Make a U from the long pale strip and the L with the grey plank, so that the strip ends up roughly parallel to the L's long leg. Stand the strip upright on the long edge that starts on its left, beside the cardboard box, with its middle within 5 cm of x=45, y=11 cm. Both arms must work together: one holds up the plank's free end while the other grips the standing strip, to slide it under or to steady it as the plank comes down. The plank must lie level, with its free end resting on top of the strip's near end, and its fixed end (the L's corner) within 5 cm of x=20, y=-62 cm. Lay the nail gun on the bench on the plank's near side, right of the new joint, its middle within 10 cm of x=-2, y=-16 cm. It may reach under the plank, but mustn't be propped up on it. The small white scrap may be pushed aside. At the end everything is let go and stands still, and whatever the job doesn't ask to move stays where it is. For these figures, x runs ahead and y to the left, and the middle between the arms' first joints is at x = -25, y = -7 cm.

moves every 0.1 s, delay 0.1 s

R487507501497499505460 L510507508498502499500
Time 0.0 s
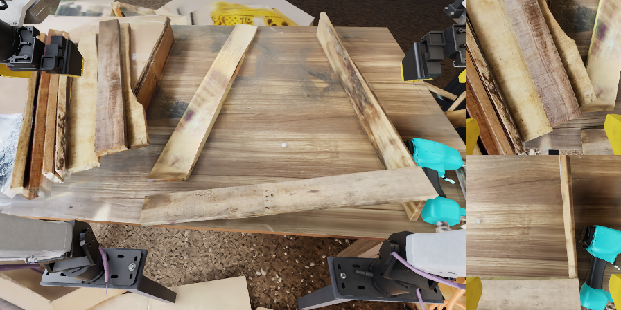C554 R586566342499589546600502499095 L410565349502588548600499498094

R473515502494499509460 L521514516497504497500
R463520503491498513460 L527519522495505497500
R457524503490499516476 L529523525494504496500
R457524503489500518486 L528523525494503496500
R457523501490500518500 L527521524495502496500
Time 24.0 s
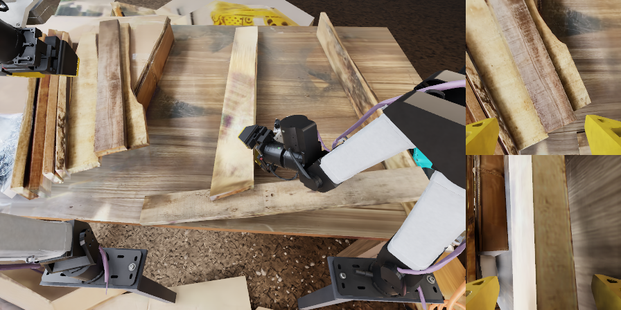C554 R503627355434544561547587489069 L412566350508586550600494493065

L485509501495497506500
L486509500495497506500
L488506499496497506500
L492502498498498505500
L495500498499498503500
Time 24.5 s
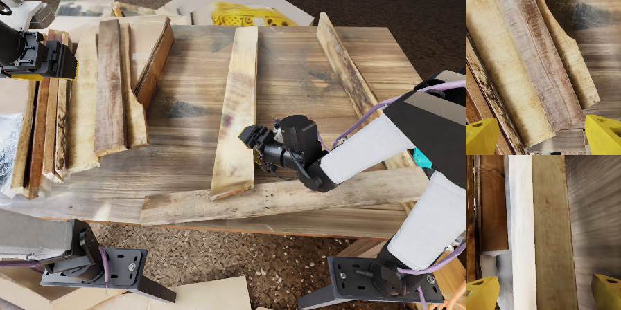C554 R503627355434544561547587489069 L409568351503589546600499495065

L498499499
hold
hold
hold
hold
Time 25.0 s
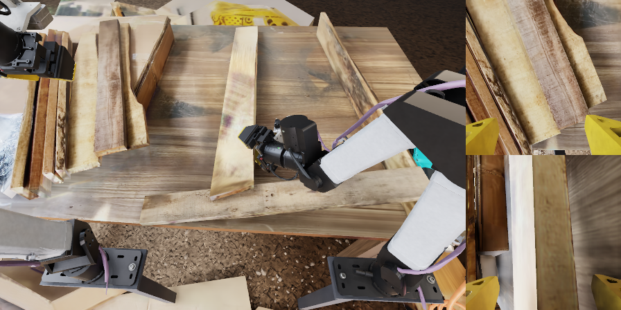C554 R503627355434543561547587489069 L408568350501589545600501496065

R498496500500500500460
R497492501500500500460
R496488501500500500460
R494482502501500500468
R491474504500499495468
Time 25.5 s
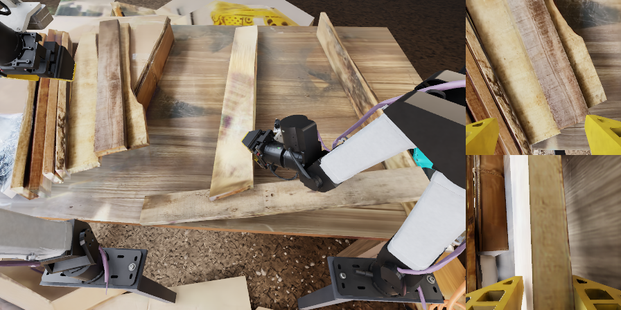C554 R503626355433543561547588489030 L408568350501589545600501496065

R491470506499499489470
R490471512498498481473
R492475516497499475476
R494482523497500473478
R493483525497498473478
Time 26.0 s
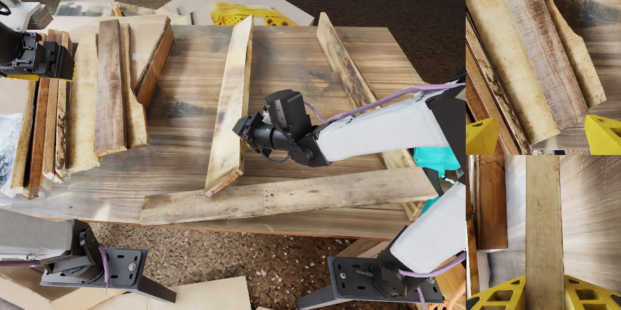C554 R497617360440557557564576491022 L408568350501589545600500497065

R488486527498496474478
R484487527499494474490
R481486524500492474490
R479484522500490475490
R476485519501488476490
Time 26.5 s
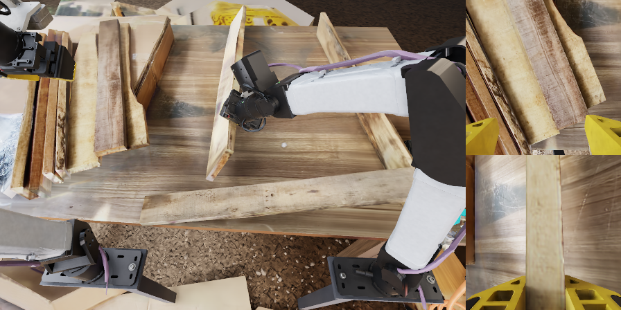C554 R491615373461575553586550493022 L408568350502589545600500497065

R473485517502487476490
R471489513504485476490
R469490511505484476490
R468491503506483477490
R466490497507482477490
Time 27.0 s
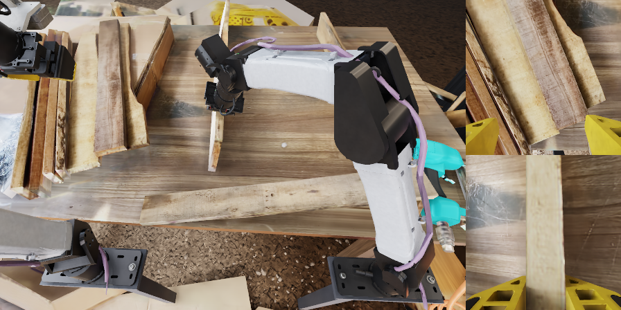C554 R483619382482585550598521501022 L408568350502589545600500497065

R466490491508481481490
R468489490508481486490
R471490491508482489490
R474493494507484491490
R480496497507488494490
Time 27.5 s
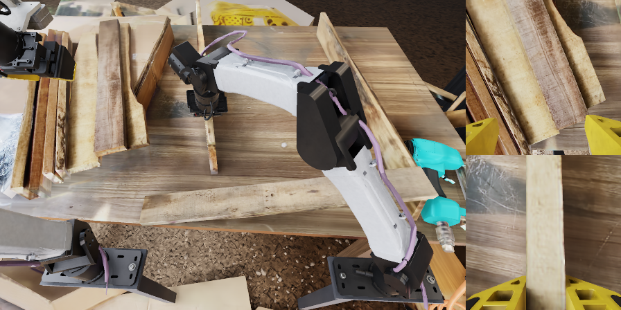C554 R474621380489586550599503516022 L408568350502589545600500497065

R486498498507491496490
R489498499506493498490
R492501500505495498490
R494503500505497499490
R496505501504499499490
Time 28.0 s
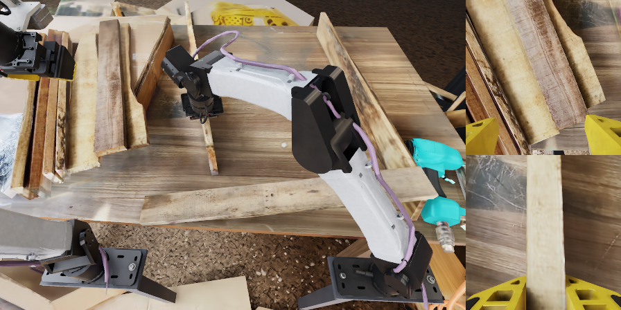C554 R473621380489584553598501519022 L408568350502589545600500497065

R498507501504501499490
R498507500503501499490
R498507500
R498507500
R498507500
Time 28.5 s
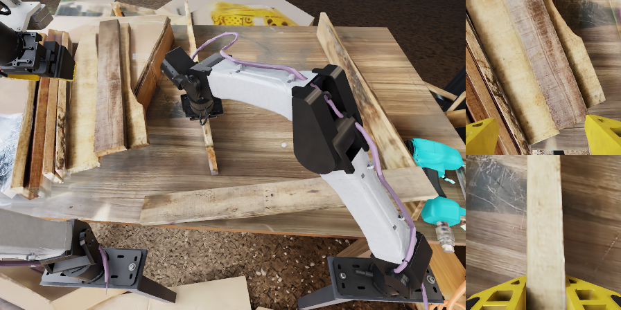C554 R473621380490583555598500518022 L408568350502589545600500497065

R498507500
R498507500
R498507500
R498507500
R498506500502500499540
R498505499502500499540
R501492490501501499540
R504478480500501498510
R507465469500498497505
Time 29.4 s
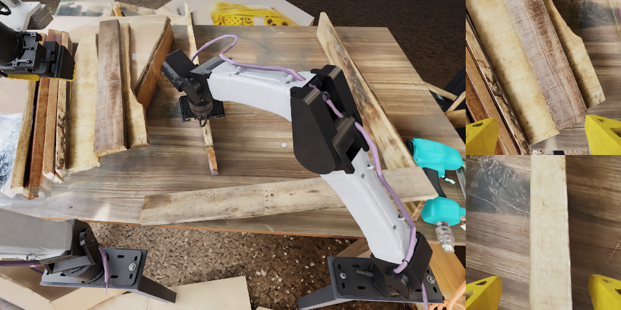C554 R472623379489583555598500520069 L408568350502589545600500497065

R510452461500496497500
R513449459499490497500
R514454461498484497500
R516469461496479495500
R515481460494476493500
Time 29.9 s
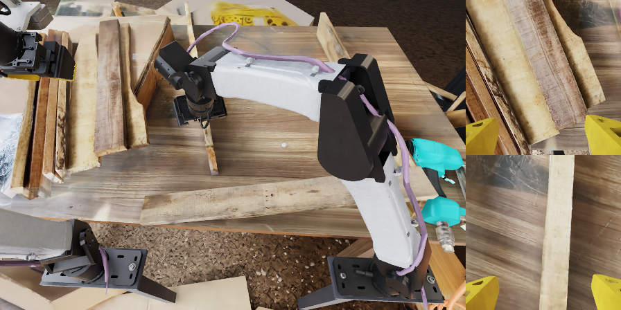C554 R475611366484584552594498533069 L408568350502589545600500497065

R513486459494474494500
R511485457495473495500
R511484455495472496500
R509481456496471498500
R508482457497471499500
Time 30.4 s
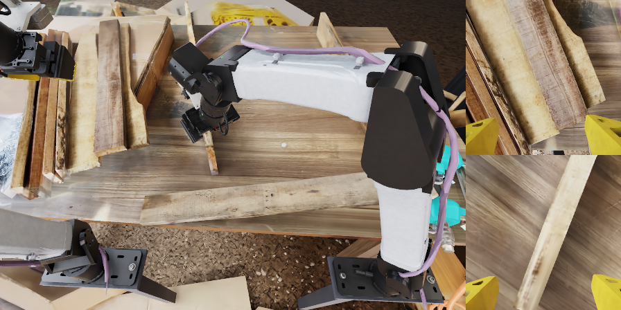C554 R480610352477589538579495561069 L408568350502589545600500497065

R509485457497471500500
R510488456497471500500
R510490456497471501500
R510492456498471501500
R510494455498470502500
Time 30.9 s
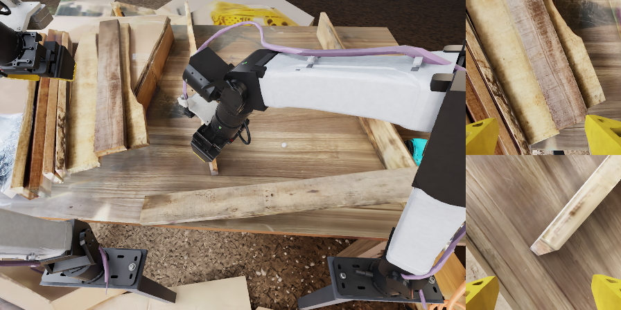C554 R485609338468591525554496584069 L408568350502589545600500497065

R510497455498470503500
R511500455498470503500
R510503457498472504500
R509503461499475504500
R507502466499478505500
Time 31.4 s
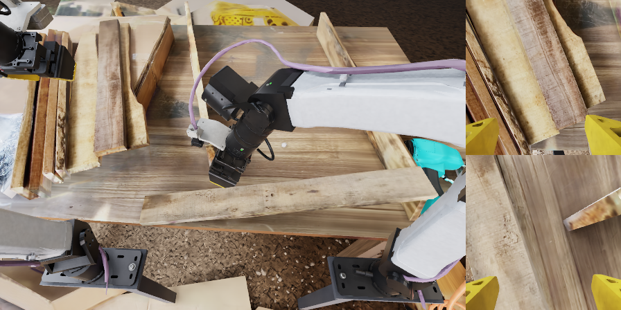C554 R490614324461592510524499597069 L408568350502589545600500497065

R503497476499485505500
R502495479499487505500
R502495481499489504500
R504497480498490503500
R504497480498491503500
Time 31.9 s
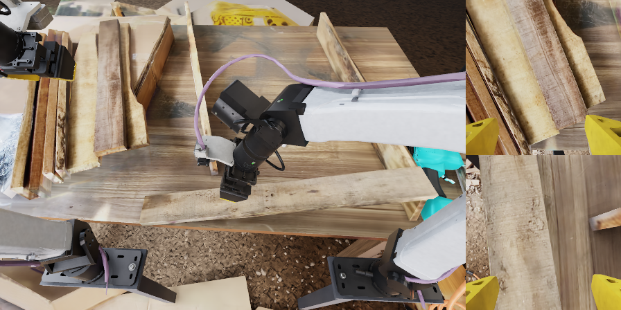C554 R491616318457590504508499600069 L408568350502589545600500497065

R504497481498492503500
R504496482498492502500
R504496483498492502500
R504496483498493502500
R505496484498494502500
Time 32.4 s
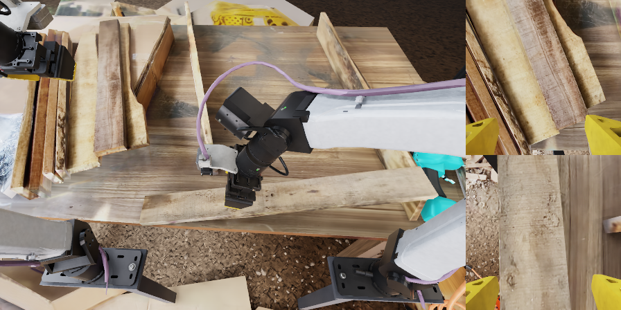C554 R492618315456590501500499600069 L408568351502589545600500497065

R503494487498496502500
R502492489498497502500
R502492490498498502500
R502492490497498501500
R503493490497499501500
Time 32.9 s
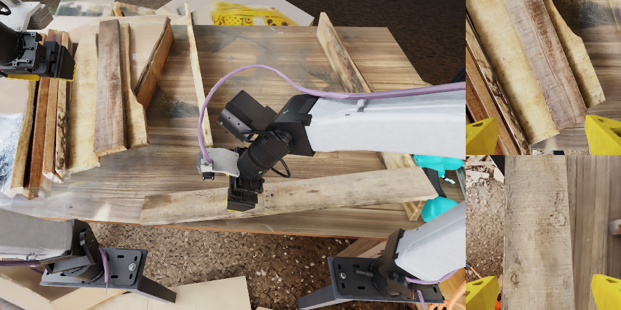C554 R492618314455589500498499600069 L408568351502589545600500497065

R503494491
R503497493
R503500495
R503502498
R502502499
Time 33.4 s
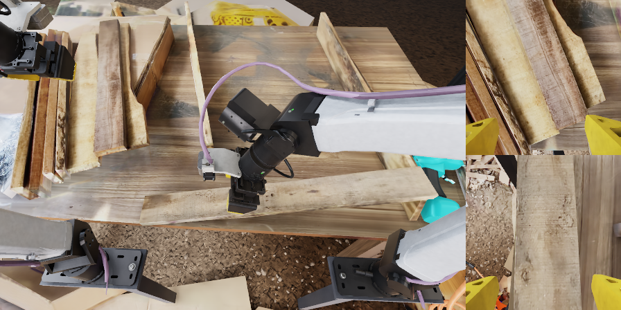C554 R493616312454589497496501600069 L408568351502589545600500497065

hold
hold
hold
R494513501500500500525
R488524501500500500525
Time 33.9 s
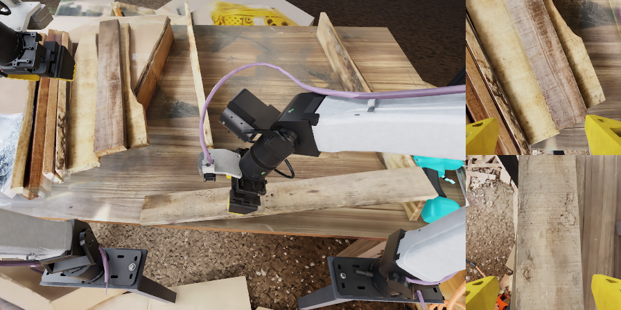C554 R493616311454589497497501600081 L408568351502589545600500497065

R482533502501500500513
R480536503
R483527506
R484520508503502502500
R485516509503502502500
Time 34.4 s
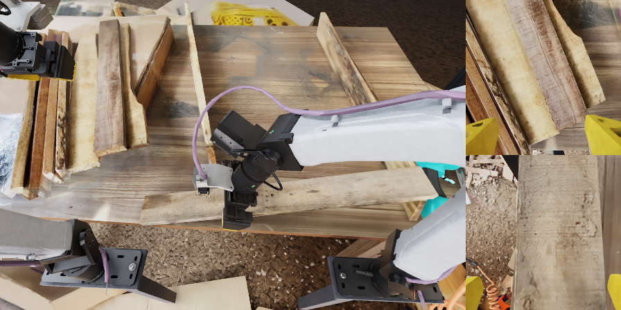C554 R489627310455589495495504600093 L408568351502589545600500497065

R486518508503501501500
R491516506
R493515506
R494513506
R493514506
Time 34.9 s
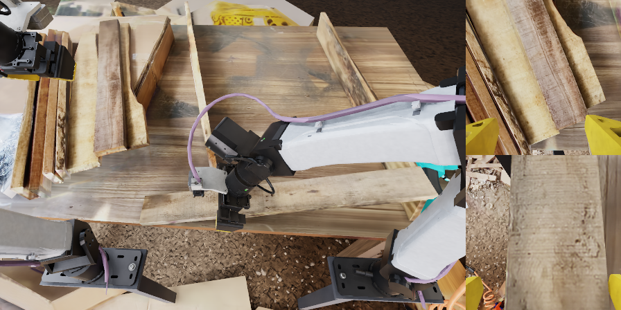C554 R486630310454588495495503600093 L408568351502589545600500497065

R494516505
R494516505
R495515505
R496512506502502499500
R497510506502502499500
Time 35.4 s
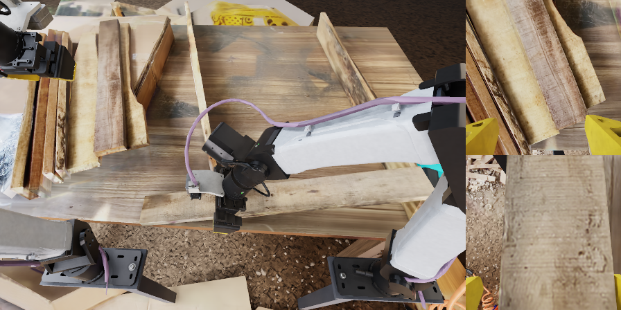C554 R484633310454588495495503600093 L408568351502589545600500497065

R498508505502501499500
R499508505
R499509505502501498500
R500509505502501498500
R500507504
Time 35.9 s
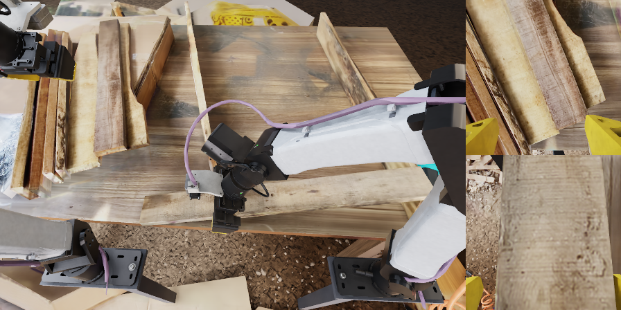C554 R484635311454589496496503600093 L408568351502589545600500497065

R499503503
R499500502
hold
hold
hold
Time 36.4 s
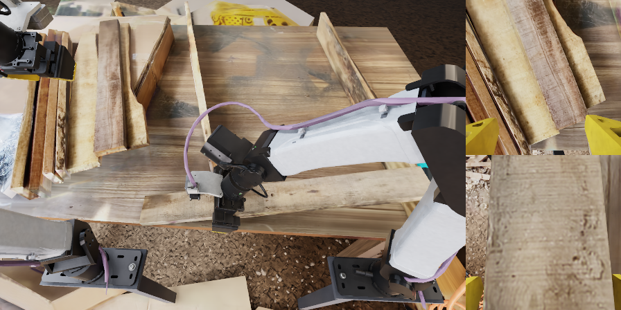C554 R484635312455589498497501600093 L408568351502589545600500497065

hold
R500500500500500500460 L499500500500500500495
R500500500500500500460 L499500500500500500495
R500500499500500500460
R500500499499500500460
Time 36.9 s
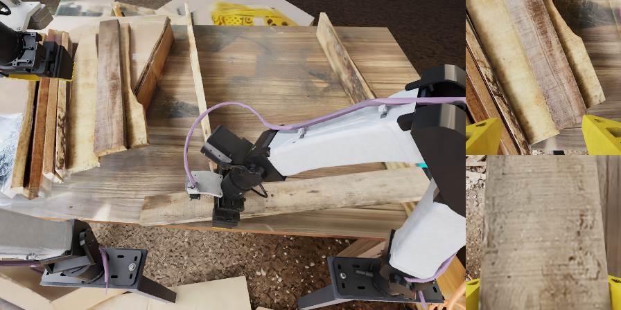C554 R484635312455589498497500600075 L408568351502589545600500497060

R500500499499500500460
hold
R500490499499500502490
R500481499499499505490
R498467498500497509490
R495452496501495513490
R493444494501493515490
R493439495501493516490
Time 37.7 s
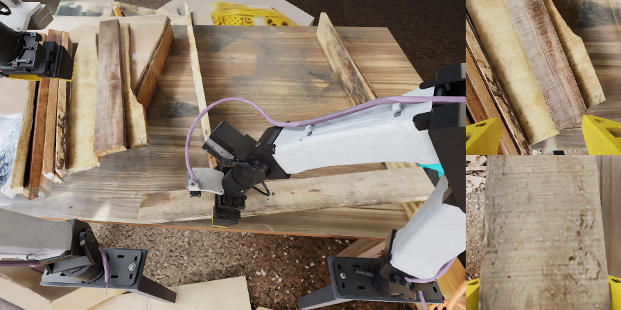C554 R484629312450587498497501600075 L408568351502589545600500497060

R493437496501494517490
R493444497502494515490
R492444508503493515490
R491444519504492515490
R490449520504491514490
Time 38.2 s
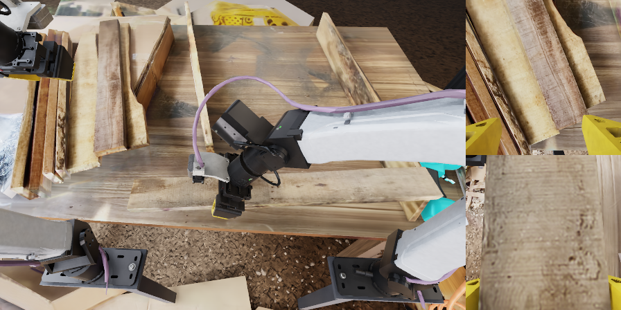C554 R484617313443582498497501600075 L408568351502589545600500497060

R491456527505491513490
R493464532505491511490
R492471530505491510490
R492476532505491509490 L509502512501499500500
R492479531505490508490 L518505524502498500500
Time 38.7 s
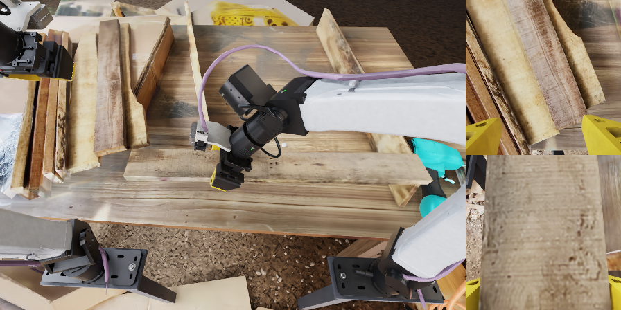C554 R484611326438579498499502600075 L408568351502589545600500497060

R492479533505490508490 L524506534503497500500
R493479534506490508490 L526506539504495501500
R494479533506489508490 L523504540505492501500
R493478532506489508490 L522502540506491502500
R494478533506489508490 L521501540506490501500
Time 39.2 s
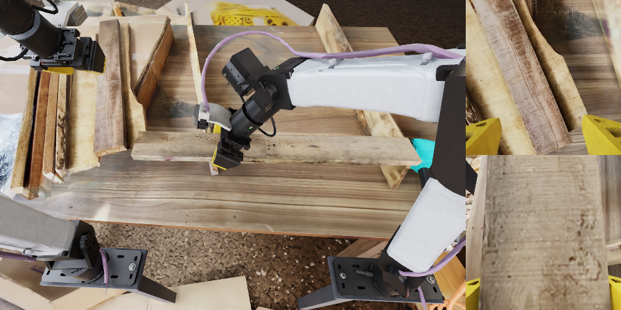C554 R484611340438579498499502600075 L420572364503589546600499495060

R496479532505489508490 L521502541506490501500
R497479532506489508490 L521502540506491501500
R500479531506489508490 L523505539506491502500
R502479530505488508490 L524506538506491502500
R503479530505488508490 L524507538506491502500
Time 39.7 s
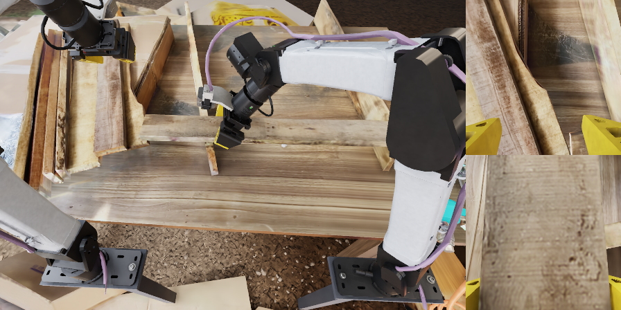C554 R485611354439579497498502600075 L430575378500587549600499500060

R508480528505489507490 L524510537507491501500
R513483523505489507490 L524512536507491501500
R516484520504489506490 L524514535506492501500
R522486516503490506490 L525515535506492501500
R527488513502491505490 L525517534507492501500
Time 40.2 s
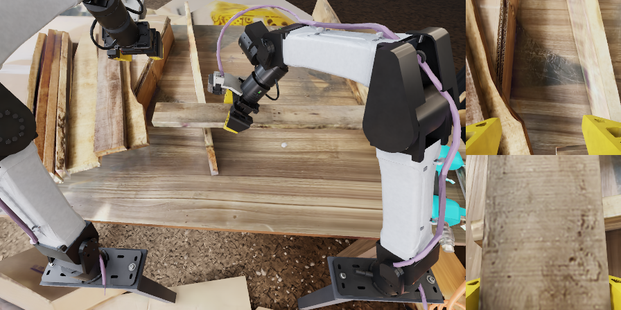C554 R491611366439579495496503600075 L441582391497586551600500505060

R531490508501492504490 L525519531506492501500
R533490503500493504490 L526521529506493501500
R535491498499495503490 L526522530507493501500
R537493494498496503490 L526523528507493502500
R539494489498496502490 L526525527507493502500
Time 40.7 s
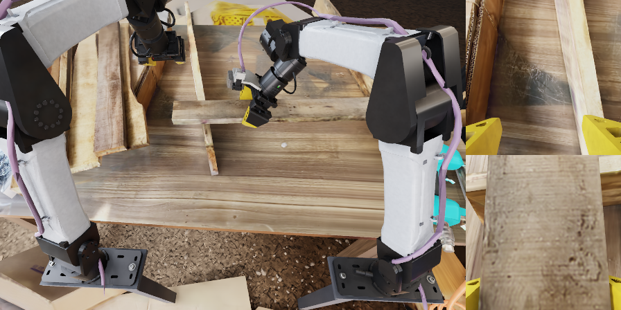C554 R503613369439579492491503600075 L452593400495585553600500509060

R540491487498497503490 L526525527507493501500
R538485484498498503490 L524523525506493501500
R528480485498499504490 L516515519506494501500
R520478486497500504490 L514512517506494501500
R515479488497501503490 L512510513505494501500
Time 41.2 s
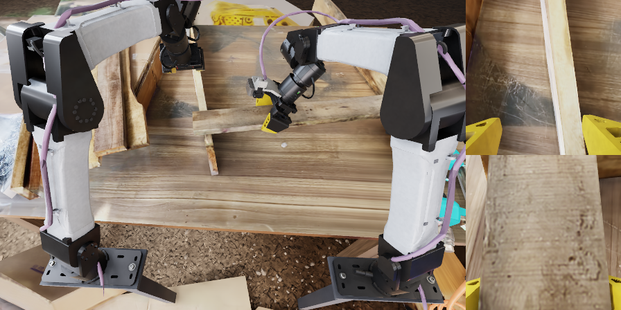C554 R514616367440580490486503599075 L460602407493583555599500513060

R514481489497501503490 L512511514505495501500
R513481489497502503490 L512513511504495502500
R513481489497502503490 L510512509503496502500
R512481489497502503490 L509509508503496502500
R511480490497502503490 L508507508504496502500
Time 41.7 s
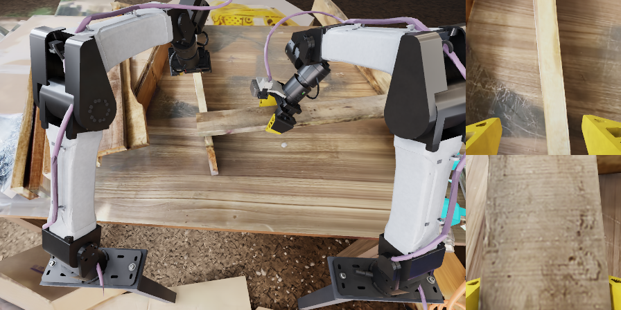C554 R516616366441580489485503599075 L464606411492582557599500515060

R511480490497502503490 L507506507504496502500
R511481490497503503490 L507507507503496502500
R510481490497503503490 L507508507503497502500
R509481490497503503490 L505506505502497502500
R508480491497503503490 L503505502502497502500
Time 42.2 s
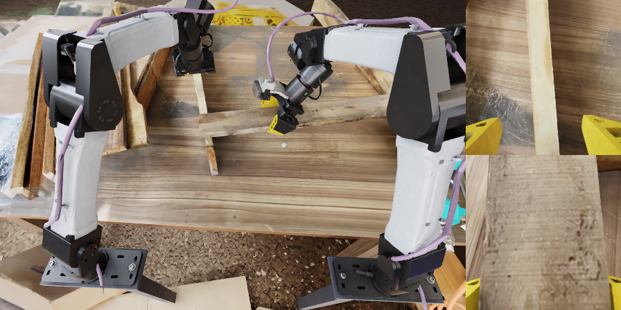C554 R517617365441580489485503599075 L466608413491581558599499516060

R508480491497503503490 L502503502502497502500
R508480491497503503490 L502503501502497502500
R508480491497503503490 L502503501502497502500
R506481492497503503490 L502503501502497502500
R504485494497503502490 L502504501501498502500
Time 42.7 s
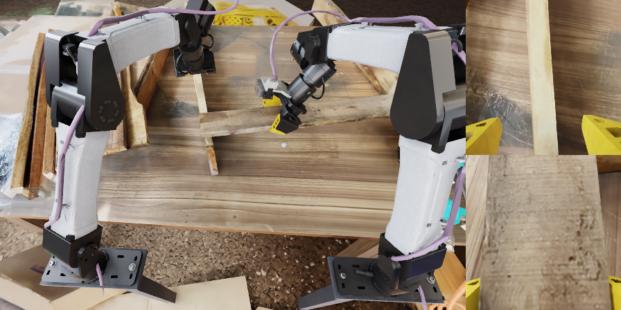C554 R519613364439578488485503599075 L466608413490581558599500517060

R502492497497503500490 L501504501
R501498499497503499490 L499502501
R501501500498503498490
R501501500498503498490 L499497501
R501501500498503498490 L500498500
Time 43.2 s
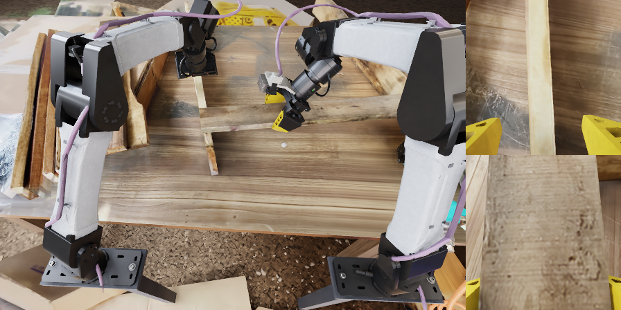C554 R519611363437577488485503599075 L467609413488580559598501518060

R501501500498503498490
R501501500498502498490
R501501500498502498490
R500502500 L496509506
R499503499499501498490 L493518512
R499504499500500498490 L492526517
R500504499 L490530519
